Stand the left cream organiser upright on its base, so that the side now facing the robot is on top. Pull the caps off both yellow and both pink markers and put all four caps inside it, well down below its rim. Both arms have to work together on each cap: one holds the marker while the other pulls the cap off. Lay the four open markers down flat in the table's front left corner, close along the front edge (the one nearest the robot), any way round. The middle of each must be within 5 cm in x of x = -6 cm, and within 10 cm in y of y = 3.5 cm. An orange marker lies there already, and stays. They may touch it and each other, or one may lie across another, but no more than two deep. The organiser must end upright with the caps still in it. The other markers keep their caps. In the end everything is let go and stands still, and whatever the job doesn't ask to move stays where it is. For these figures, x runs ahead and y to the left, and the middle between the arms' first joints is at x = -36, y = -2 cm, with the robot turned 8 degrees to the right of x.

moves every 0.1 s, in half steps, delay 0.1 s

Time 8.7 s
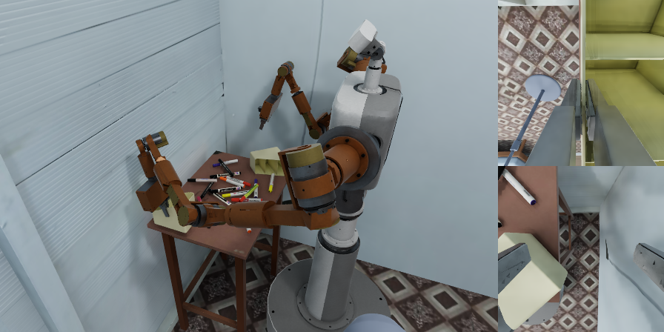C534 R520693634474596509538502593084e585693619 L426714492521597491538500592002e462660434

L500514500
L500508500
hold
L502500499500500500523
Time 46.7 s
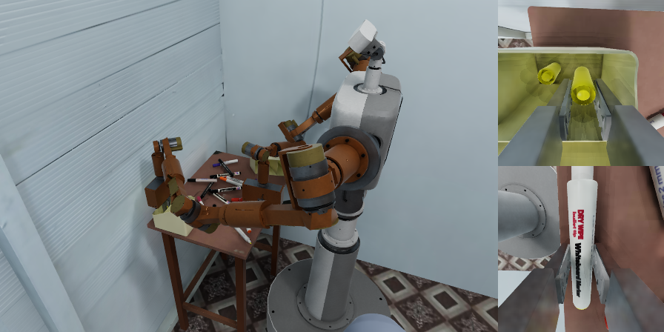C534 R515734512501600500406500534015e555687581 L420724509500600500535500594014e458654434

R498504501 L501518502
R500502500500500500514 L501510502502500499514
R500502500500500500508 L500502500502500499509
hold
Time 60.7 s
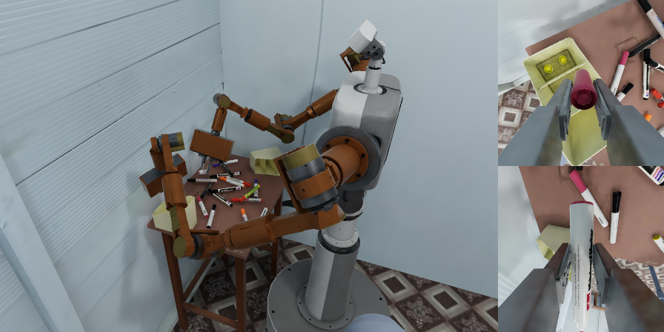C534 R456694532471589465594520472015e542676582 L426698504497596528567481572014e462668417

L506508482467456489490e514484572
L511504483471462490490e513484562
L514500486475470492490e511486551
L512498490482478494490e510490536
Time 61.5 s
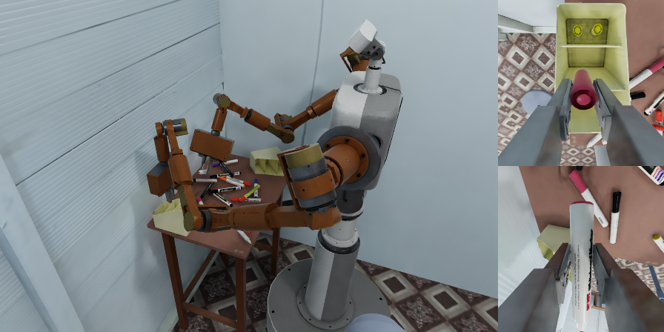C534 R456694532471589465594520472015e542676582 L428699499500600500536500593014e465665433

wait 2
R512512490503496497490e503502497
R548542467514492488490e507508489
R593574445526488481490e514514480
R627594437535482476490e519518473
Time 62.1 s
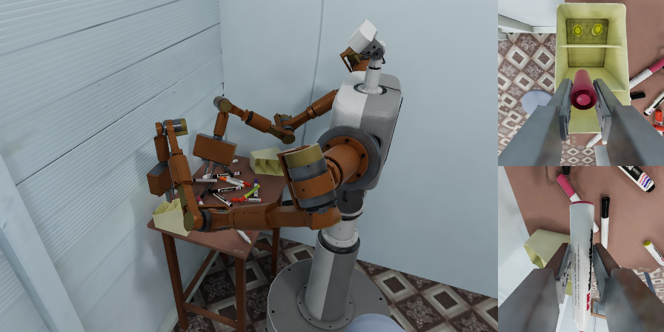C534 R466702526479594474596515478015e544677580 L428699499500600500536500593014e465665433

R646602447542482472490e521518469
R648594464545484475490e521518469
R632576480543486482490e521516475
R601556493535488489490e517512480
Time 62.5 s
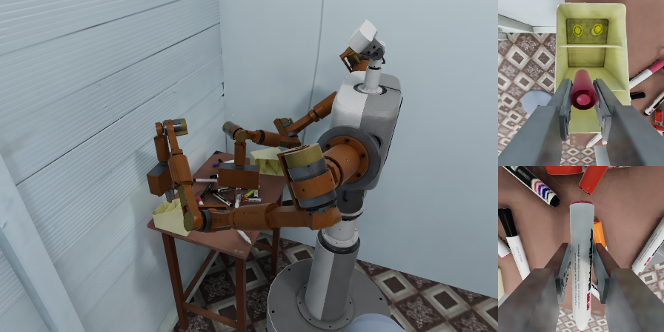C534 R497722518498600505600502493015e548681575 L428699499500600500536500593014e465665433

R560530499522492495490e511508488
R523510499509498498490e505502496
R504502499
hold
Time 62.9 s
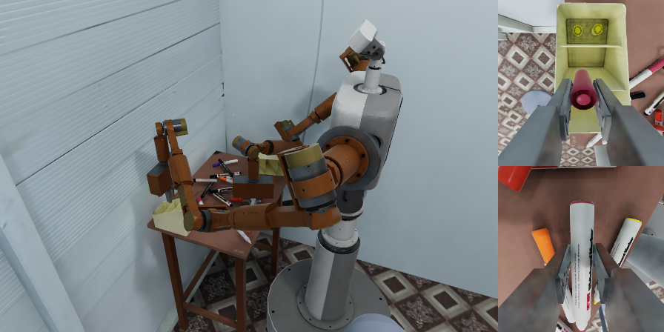C534 R505726518501599514600500497015e550682572 L428699499500600500536500593014e465665433

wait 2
R500504500 L500512500
R500510500 L500524500498498501490
R500510500 L500526500
R500510500e492496515 L500526500500498500490
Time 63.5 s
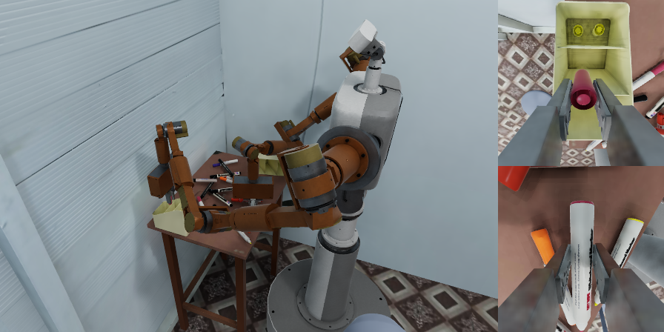C534 R505727518501599515600500497015e550682573 L428703499500600500535500594014e466666433

R500510500e489494517 L500526500e496502485
R500510503 L500526500e493500485
R498508501 L499528498
R500510500 L499528498
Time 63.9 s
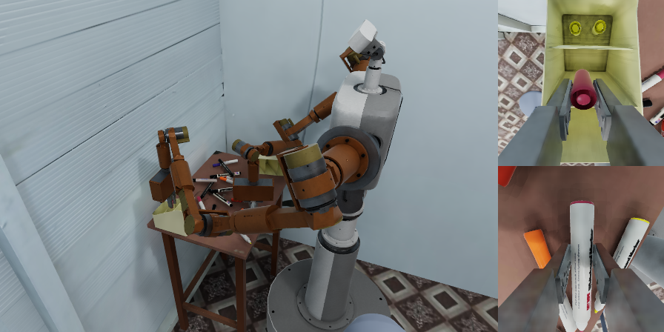C534 R505730518501599515600500497015e549682574 L428708499500600500534500594014e466667431

R500510500 L502528499
R500506500e492496512 L502516499
R500506500498500501490e490494516 L500516500
R498508501 L500524500e493498488
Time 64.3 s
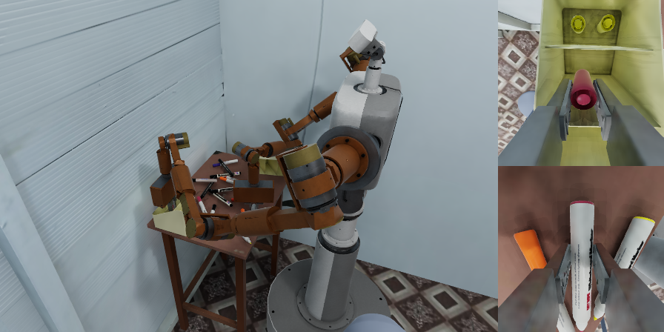C534 R506732518501599514600500496015e549682575 L428713499500600500533500594014e467668429

R498508501 L500528500e493498485
R500504500 L499516498
R500504500 L499516498
R500504500 L499524498
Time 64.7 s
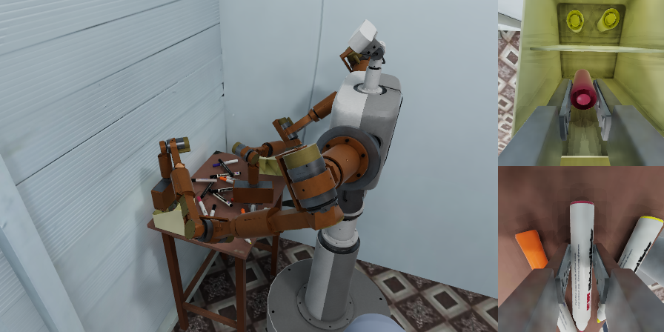C534 R505732518500599514600500496015e548682576 L428717499500600500534500594014e466669428

R500504500 L500528500
R500504500e489494509 L500524500
R501504502e489492512 L500520500
R498502501500498500514 L500510500500498500514
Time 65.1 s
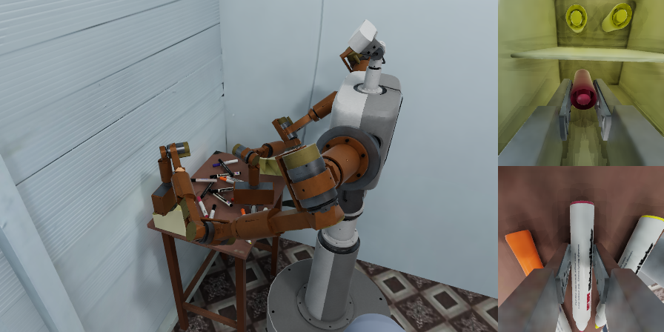C534 R506734518501599514600500497015e548681577 L428722499500600500533500594014e467670427

R498500501500500500508 L500500500500500500509e492494494
Le492494494
hold
hold
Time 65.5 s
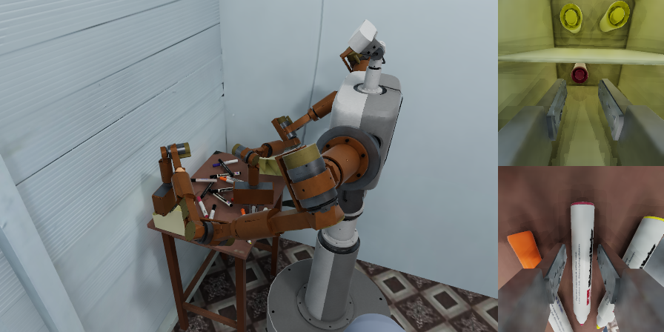C534 R505734518501599514600500497024e547681578 L428722499500600500534500594024e466670426

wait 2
R500484500 L501480502507498496500
R500468500 L501460502518498493500
R500452500500500500509 L500440500526500491500
R500440500500500500509 L500426500531500490500
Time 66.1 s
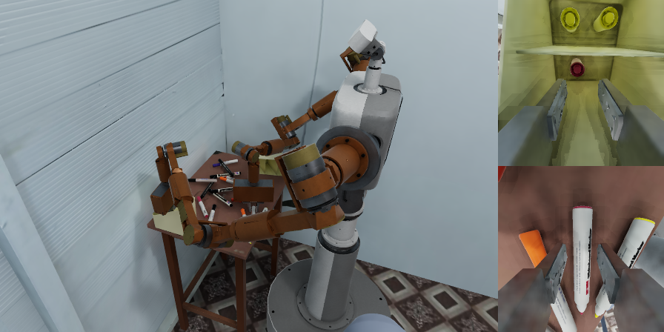C534 R506728518501599514600500497030e545679578 L429715500505599512532487594024e465670423

R499448498 L499436498526500491500
R499460498 L500450500520500493500
R498478501 L498474501510500497500
R498494501 L500496500
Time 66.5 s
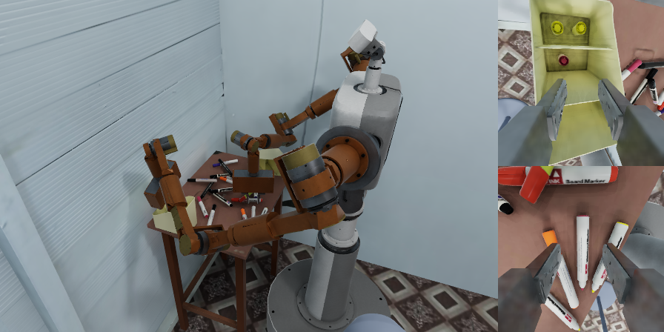C534 R505719518501599514600500496032e543677577 L428704500510596527531471591024e464671418

hold
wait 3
R492502499499498498500e497498500
R470504499497494500500e492492499
R445504500494488500500e484486500
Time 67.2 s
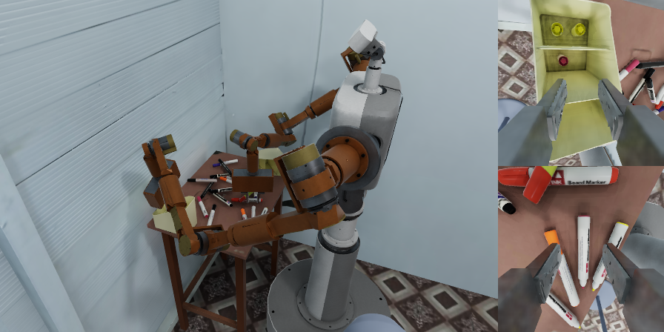C534 R503720518501599513600499499032e541675577 L429704500510596527531471591024e464671417

R419504503492484499500e477478501
R401506507491482502500e473472502
R393504512490480503500e470468502
R386504520488478505500e470466502
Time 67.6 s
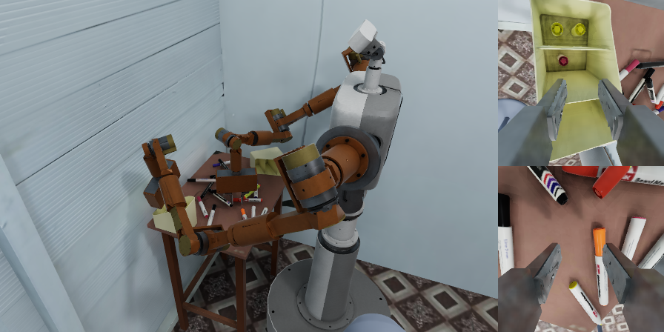C534 R483721519499600506599500514032e536670577 L429704500510596527531471591024e464671417

R387502524490476506500e470464502
R396500525492478506500e470464499
R407500526494480508500e473466499
R424500525495484507500e479472500
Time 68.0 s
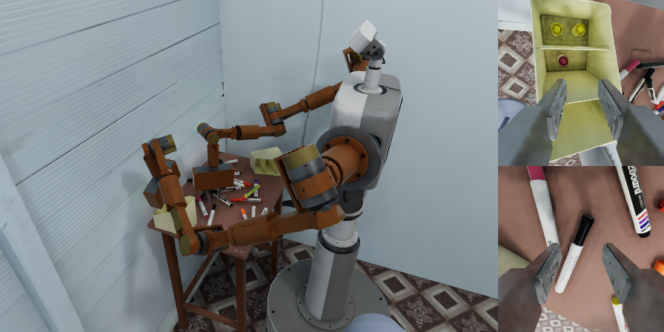C534 R460722524493600498595507531032e530663577 L429704500510596527531471591024e464671417

R444500521497488505500e483478499
R468498511498492504500e490486501
R490498503e497494500
hold
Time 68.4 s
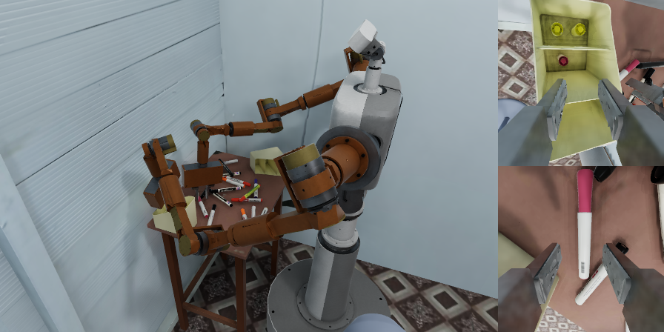C534 R452722527491600496593510536032e528660577 L429704500510596527531471591024e464671417

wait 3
R499512498500500500495
R499524498500500500495
R502520499
R502520499
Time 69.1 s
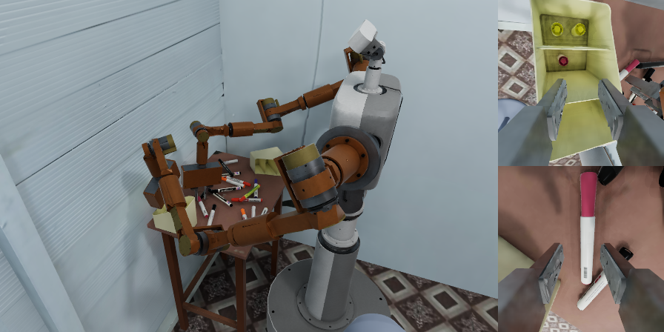C534 R451724528490599496593510536028e528660577 L429704500510596527531471591024e464671417

R500524497
R500518497
R500520500
R500524500
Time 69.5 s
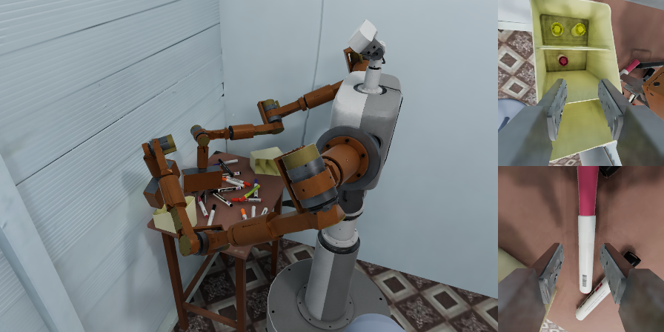C534 R451729527490599496593510536028e529661575 L429704500510596527531471591024e464671417

R502526499
R500524500e508506485
R500520500
R502516499
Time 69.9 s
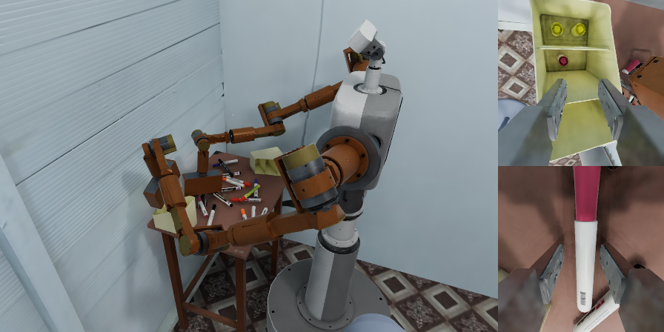C534 R451734527490599496593510536028e530662574 L429704500510596527531471591024e464671417

R502508499500500500472
R500502500500500500472
R500500500500500500486
R500500500500500500486
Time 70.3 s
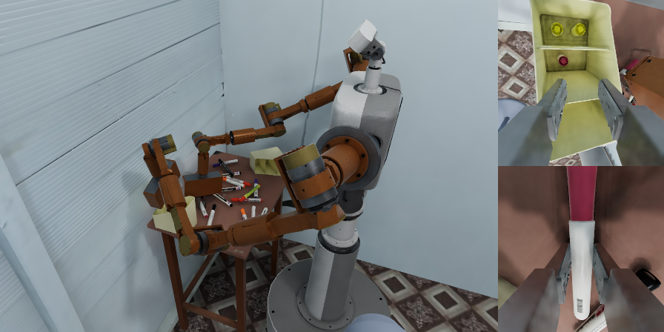C534 R451735527490599496593510536014e530663574 L429704500510596527531471591024e464671417

R500500500500500500486
R500486500
R500472500
R500460500
R500452500
R498456501
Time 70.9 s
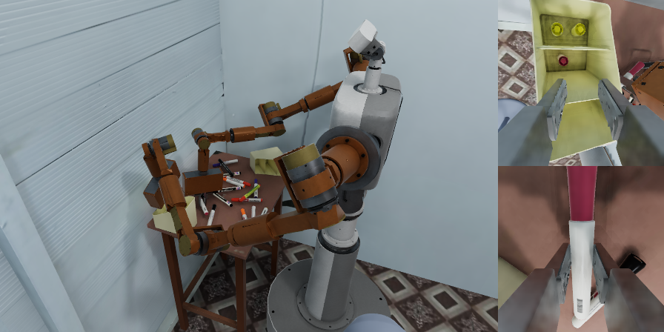C534 R452728526491599496592510537014e530662574 L429704500510596527531471591024e464671417

R498462501
R500480500
R499496498
hold
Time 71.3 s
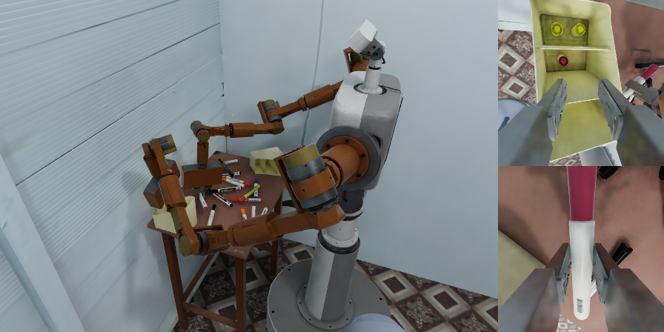C534 R451723527490599496592510537014e529661575 L429704500510596527531471591024e464671417

hold
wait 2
R500494500500492503490 L504494502507508505500
R500490500500482506490 L510490505511514509500
R503484500498474510490 L514490507512520514500
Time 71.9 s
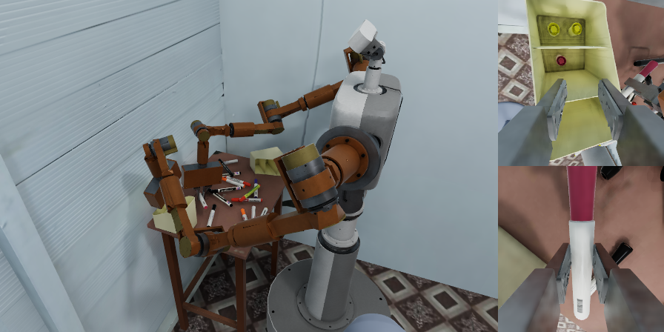C534 R451721526488599495589513543014e529662577 L430703500508595530537469588024e465672415

R503480500498470513490 L516488507514524517500
R501482502499468514490 L518486506514526517500
R501482502499468514490 L519486507514526517500
R503482500500468513490 L519486507516526516500
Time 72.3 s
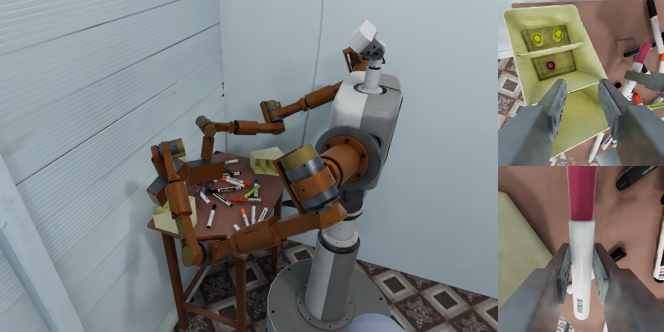C534 R452716526480597490575522563014e531665583 L434700502503592540558466574024e467676410

R503480500500468513490e515518518 L519486507516526516500
R503480500498468513490e517520520 L518486506516524516500
R503482500498470513490 L518486506514526517500
R503480500499470514490 L519486507514526517506
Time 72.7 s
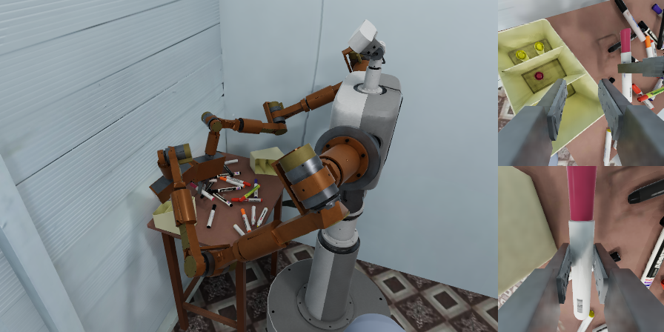C534 R452712526474595483555529579014e534668588 L438696504501587550576467556024e469679404

R503480500499468514490 L519486507517526517506
R503482500498468513490 L519486507517526517500
R503480500498468513490 L519486507514524517500
R501480502500468513490e513512515 L519486507514524517500
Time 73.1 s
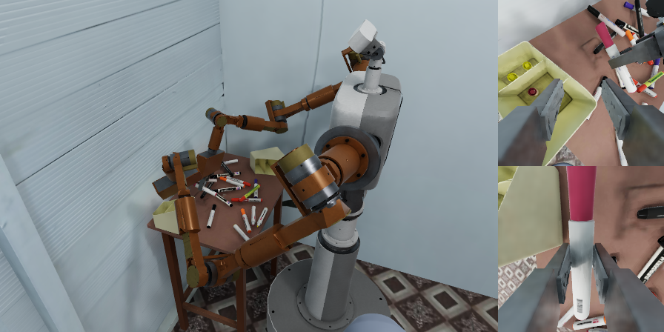C534 R453707525469592474530535589014e536670594 L442693506501580560589472536029e471681398

R501480502500470513490e513512512 L519486507516526516500
R504480499498470513490 L518486506516526516500
R504480499498468513490 L518486506514526517500
R501480502499468514490 L519486507514526517500
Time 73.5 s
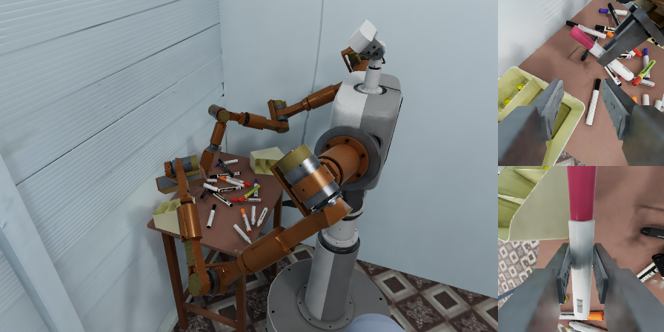C534 R453703525468588466503537593014e538671598 L446690507504572569597482513029e473682393

R503480500499468514490 L519484507516526516500
R503480500498470513490e509508508 L519484507516526516500
R503480500498470513490e510508502 L519484507516524516500
R503484497499474511490 L515488506513520512500
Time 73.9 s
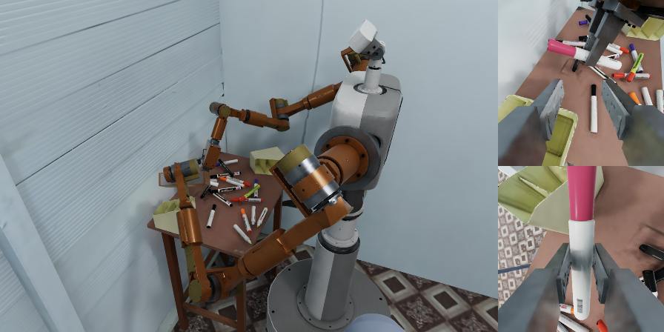C534 R454698526468584457477537590014e539672602 L451686509510564576599494491029e474683389

R500486500499480508490 L511492504509516511500
R500492500510464518490 L507496502505508506500
R500498500519448529490
R500500503521444532490e498494510
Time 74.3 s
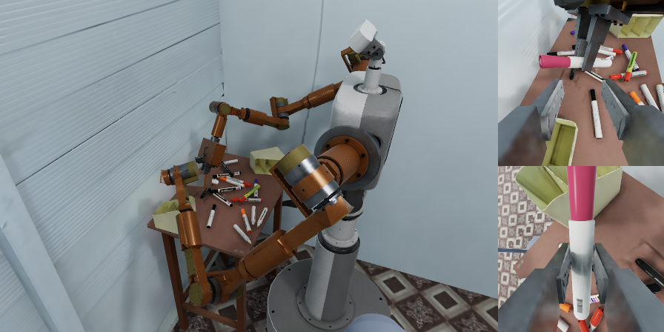C534 R454697525469583453447526581015e539671605 L452685510513561578599500484029e474683387

R500500503521444532490e498496507
R500500500520446530490
R501504502521444532490
R498500501521444532490
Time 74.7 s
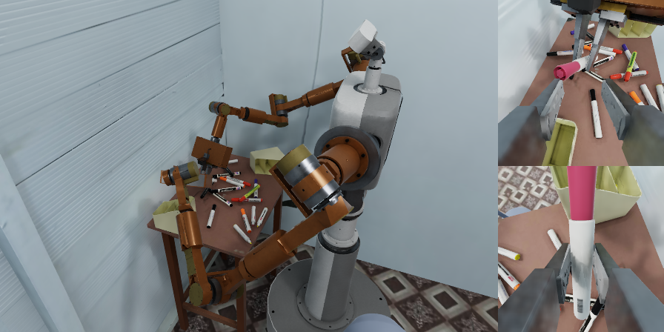C534 R454697525469583453414497551014e538669608 L452685510513561578599500484029e474683387

R498500501521446532490e497494505
R498498501513470518490e502502496
hold
hold
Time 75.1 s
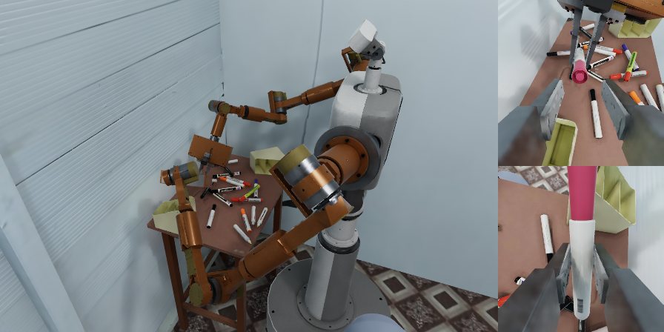C534 R454697525468583454406479528015e537667610 L452685510513561578599500484029e474683388

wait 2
L499508508
L499516517
L500516518
L503514519
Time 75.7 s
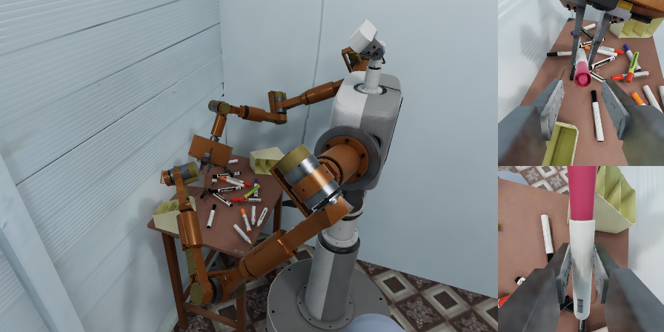C534 R454697525468583454406479528015e537667610 L452687512513561578599500484029e475683389

L501512517
L503512516
L504510517
L503510516
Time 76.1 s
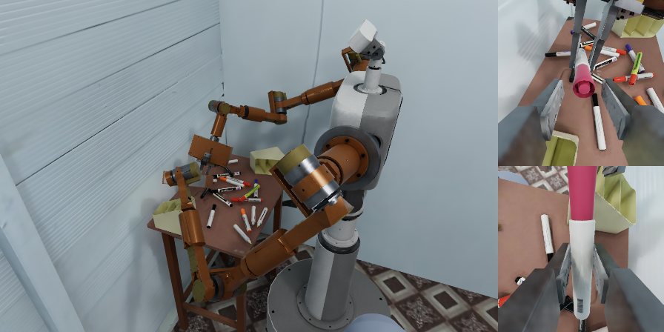C534 R454697525468583454406479528015e537667610 L453690516513561578599500484029e476684391

L501506510500500500471
L500502503500500500471
L500500500500500500486
L500500500500500500486
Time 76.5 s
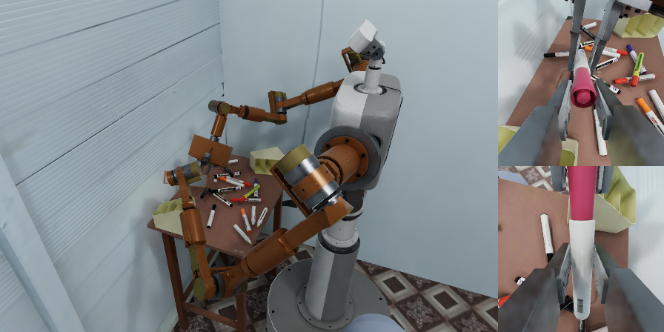C534 R454697525468583454406480528015e537667610 L453691517513561578599499484015e476684392

L500500500500500500486
L498494491
L497488481
L498488479
L496488480
L495486478
R500504506 L494484474
